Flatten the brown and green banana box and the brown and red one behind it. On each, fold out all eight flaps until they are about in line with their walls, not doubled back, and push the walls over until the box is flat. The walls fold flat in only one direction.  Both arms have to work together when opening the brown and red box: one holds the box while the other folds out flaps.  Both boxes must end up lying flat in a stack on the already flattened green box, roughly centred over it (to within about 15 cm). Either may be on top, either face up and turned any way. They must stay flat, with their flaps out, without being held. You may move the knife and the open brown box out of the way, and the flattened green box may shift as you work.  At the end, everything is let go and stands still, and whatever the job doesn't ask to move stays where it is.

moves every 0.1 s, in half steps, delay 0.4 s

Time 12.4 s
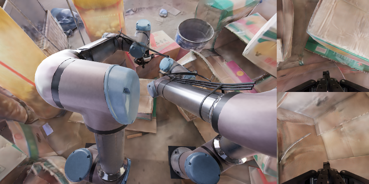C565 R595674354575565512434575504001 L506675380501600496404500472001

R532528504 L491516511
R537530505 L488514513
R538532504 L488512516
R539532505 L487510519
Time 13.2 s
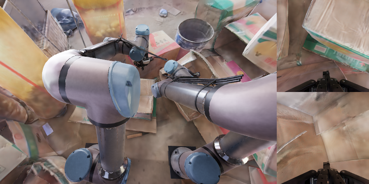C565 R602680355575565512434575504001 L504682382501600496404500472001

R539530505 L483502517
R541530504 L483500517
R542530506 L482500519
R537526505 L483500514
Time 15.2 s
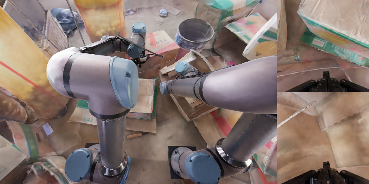C565 R620687360575565512434575504001 L501683387501600495404500472000

hold
hold
hold
hold
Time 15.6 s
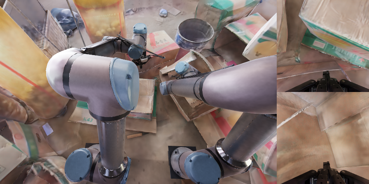C565 R619687359575565512434575504001 L502683386501600496404500472001

hold
R511496504500500500540 L500492494
R522494504498502501540 L505482488
R533490508497502500540 L507472481
R542488511498504501540 L510468475
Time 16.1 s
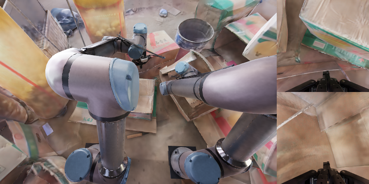C565 R619687359575565512434575504001 L502682386501600496404500472001

R543488513497504500540 L513464473
R545488511497504500529 L515462471
R546488510497504500515 L515462471
R543490510497502500515 L513466473
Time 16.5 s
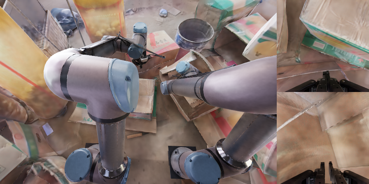C565 R622686360575565511434575504026 L502680385501600496404500472001

R545490509497502500507 L506468471499502498500
R545490509496504501500 L502470469
R548488509 L496470469497504500500
R548488509 L494470466497506500500
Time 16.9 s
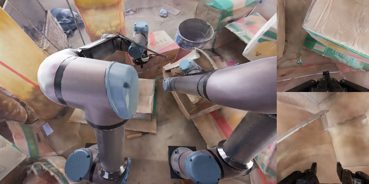C565 R627685361575565509434575504054 L503676382501600496404500472001

R549490508496504501500 L491470465497506500500
R550490509496504501500 L490470464497508500500
R550490509496506501500 L488470465497508500500
R543492507 L491476471499506498500
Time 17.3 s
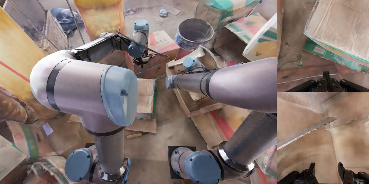C565 R632683362575566508434575504055 L503672378501600495404500473001

R543492507 L485484471497506500500
R542492506497504500500 L481492469497508500500
R545492506 L475498466497510500500
R546490507496504501500 L473500463497510500500
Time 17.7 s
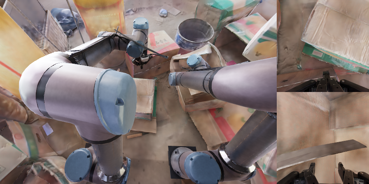C565 R638682363575566505434575504055 L502668374501600494403500476001

R548490506496504501500 L470502460497512500500
R548490506496504501500 L469504461497512500500
R548490506496504501500 L469504461497512500500
R545492506496504501500 L470504463497510500500
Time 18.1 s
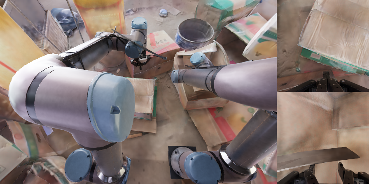C565 R642680364575566504434575504055 L500667370501600493402500479001

R546492507 L470504463497510500500
R546492507 L470504463497510500500
R546490507 L470504463496512498500
R548490509 L470506463496512498500
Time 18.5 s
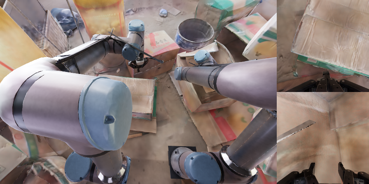C565 R648679365575566502434575503055 L496667366501600492401500484001

R548490509 L467506462496512498500
R548490509 L469506461497512500500
R548490509 L469506461497512500500
R546490507 L470504463497510500500
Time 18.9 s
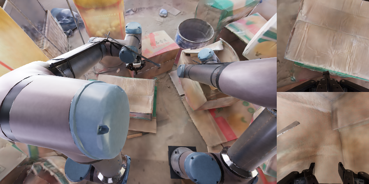C565 R653678365575567500433575503055 L492668361501600490401500488001

R546490507 L470504463497510500500
R548490506 L470504463497510500500
R549492508 L470504463497512500500
R551492506 L470506463497512500500
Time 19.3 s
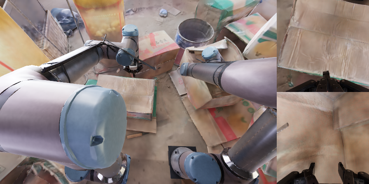C565 R658676366575567500433574503055 L489668357500599489400500493001

R551492506 L467506462497512500500
R552492505 L467506462497512500500
R552492505 L467504462497512500500
R551494506 L470504463497510500500
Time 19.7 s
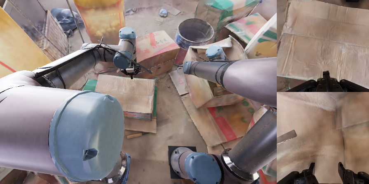C565 R663675368574567500433574503055 L485669352500599488400500498001

R552494505 L470504463497510500500
R553494506 L470504463497510500500
R556494504 L470506463496512501500
R561496503 L470506463496512501500
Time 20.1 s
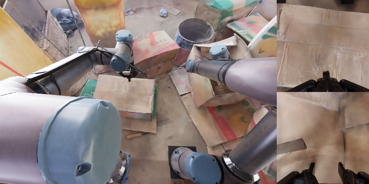C565 R668673368574567500433574503055 L481669348499599486400500503001

R565498501 L469506461496512501500
R568498502 L469506461496512498500
R568498499 L469504461496512498500
R500500500500500500500 L500500500500500500500
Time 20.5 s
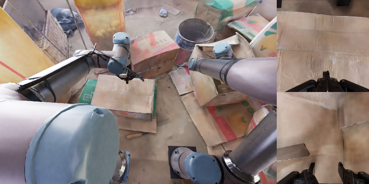C565 R672671370574567501433574503055 L477670343499599485400500507001

R500500500 L500500500500500500500
R492504497 L505500506
R479506494 L504500505
R480504496
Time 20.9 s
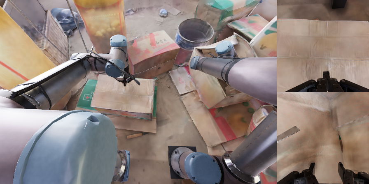C565 R675670371574567501433574503055 L474670339498599484401500512001

R485502498
R493502498
hold
hold
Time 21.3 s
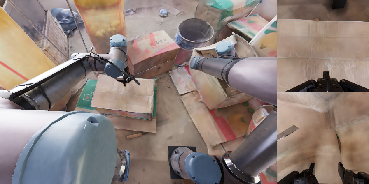C565 R673671370574567501433574503055 L474670340498599484401500511001

hold
hold
hold
R492492499500500500460
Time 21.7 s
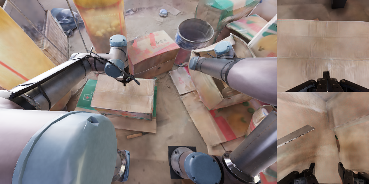C565 R672671370574567501433574503055 L474670340498599484401500511001

R483484499500500500460
R475474498500500500460
R470468499
R466466498500500500460
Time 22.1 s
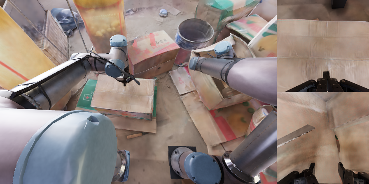C565 R672671370574567501433574503055 L475670340498599484401500511001

R465464499500500500471
R463464500500500500485
R466468501500500500485
R467468499500500500493
